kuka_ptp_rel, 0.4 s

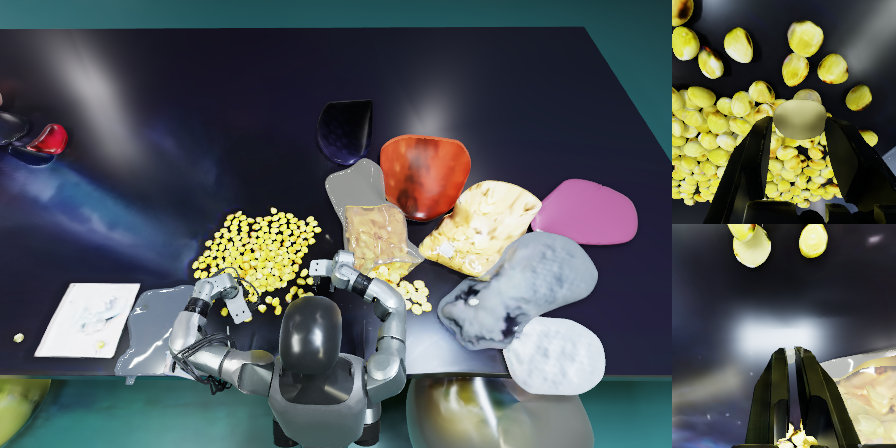R joints -87 -22 60 17 -1 65 75, 313 -15 68, 2 18 -98, 99 -11 0, 5. L joints -50 87 -44 9 24 -49 -64, 248 280 62, 11 3 -99, -50 86 -3, 37. Camera -124 -47 1127, 53 3 -85, 5 -100 -1

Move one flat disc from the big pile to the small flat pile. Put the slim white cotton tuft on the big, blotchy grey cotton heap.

R: PTP_REL {A1 18.39, A2 -21.56, A3 -22.18, A4 -20.63, A5 4.36, A6 3.73, A7 -4.82}
R: GRIP(2.5)
L: PTP_REL {A1 -3.26, A2 -6.85, A3 -0.13, A4 -5.54, A5 -18.61, A6 21.93, A7 -11.90}
L: GRIP(25.2)
